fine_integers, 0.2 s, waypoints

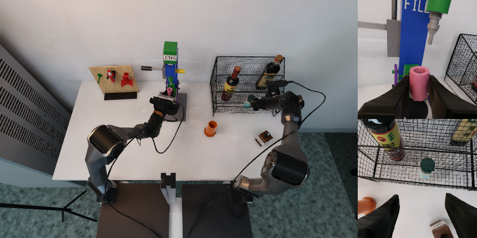R 355 -384 221, 50 6 -86, 12 -99 0, 64. L 427 29 196, 93 -34 -10, -33 -94 11, 24. Camera -110 0 965, 46 -2 -89, 0 -100 2
35482,-38396,22078,-29957,-1877,-8166,6409,42703,2856,19563,21112,-2572,18752,2361

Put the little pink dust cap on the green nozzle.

35484,-38396,22078,-29939,-1885,-8164,6510,43032,2534,21217,20638,-2931,19850,947
